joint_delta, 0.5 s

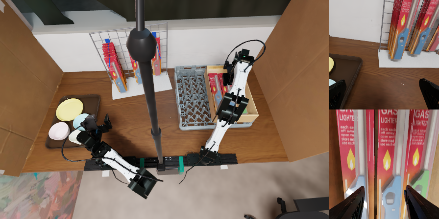R joints -23 118 123 -82 -1 -24, 403 -426 221, 23 -8 -97, 0 -100 8, 49. L joints 53 20 8 -1 50 2, 223 337 200, 99 6 -13, 7 -99 12, 91. Camera -186 -19 976, 49 -1 -87, -4 -100 -1

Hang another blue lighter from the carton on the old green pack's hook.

R480589602420509484501
